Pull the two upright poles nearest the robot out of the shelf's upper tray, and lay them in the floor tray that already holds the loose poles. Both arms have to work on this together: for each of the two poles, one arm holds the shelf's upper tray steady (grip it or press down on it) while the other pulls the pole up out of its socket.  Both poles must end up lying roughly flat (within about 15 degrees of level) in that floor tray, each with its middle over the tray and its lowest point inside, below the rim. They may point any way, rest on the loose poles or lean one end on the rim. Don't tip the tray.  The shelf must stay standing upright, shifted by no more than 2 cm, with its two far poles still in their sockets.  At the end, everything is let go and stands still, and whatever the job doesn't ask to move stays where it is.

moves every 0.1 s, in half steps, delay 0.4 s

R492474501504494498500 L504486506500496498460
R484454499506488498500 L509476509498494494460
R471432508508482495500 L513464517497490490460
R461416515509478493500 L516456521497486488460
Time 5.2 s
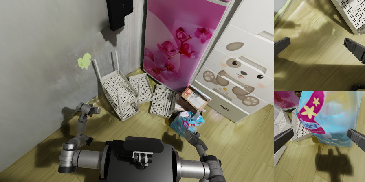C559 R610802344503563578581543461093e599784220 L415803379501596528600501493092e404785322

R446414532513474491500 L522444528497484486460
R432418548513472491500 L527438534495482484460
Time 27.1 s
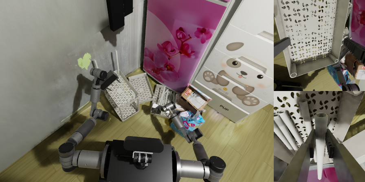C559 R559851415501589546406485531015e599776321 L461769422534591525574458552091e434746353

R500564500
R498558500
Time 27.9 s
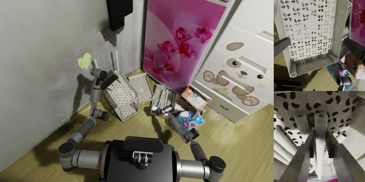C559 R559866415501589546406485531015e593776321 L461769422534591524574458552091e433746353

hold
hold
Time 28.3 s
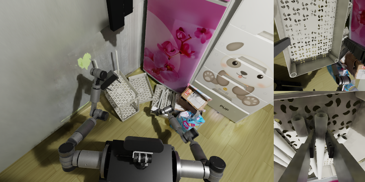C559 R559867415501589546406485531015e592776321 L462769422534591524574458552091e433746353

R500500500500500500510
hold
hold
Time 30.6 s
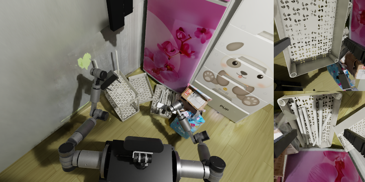C559 R564819401500589546406485530080e609777320 L461769422534591524574458552091e433746353

hold
hold
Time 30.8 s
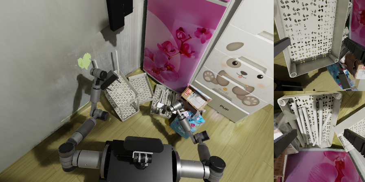C559 R564820401500589546406485530080e610777320 L461769422534591524574458552091e433746353

hold
hold
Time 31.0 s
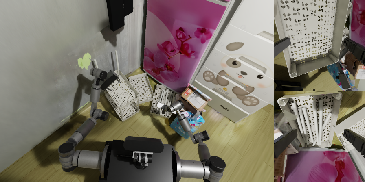C559 R564819401500589546406485530080e610777320 L461769422534591524574458552091e433746353

hold
hold
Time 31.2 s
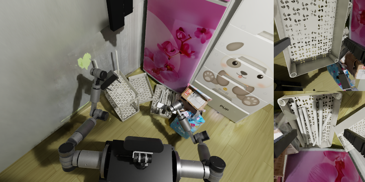C559 R564819401500589546406485530080e610777320 L461769422534591524574458552091e433746353

hold
hold
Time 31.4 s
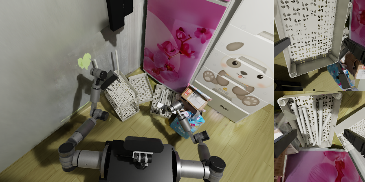C559 R564819401500589546406485530080e610777320 L461769422534591524574458552091e433746353

hold
hold
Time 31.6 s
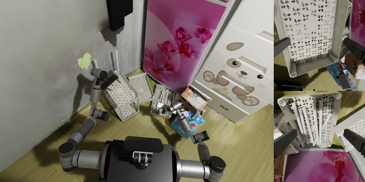C559 R564819401500589546406485530080e610777320 L461769422534591524574458552091e433746353

done
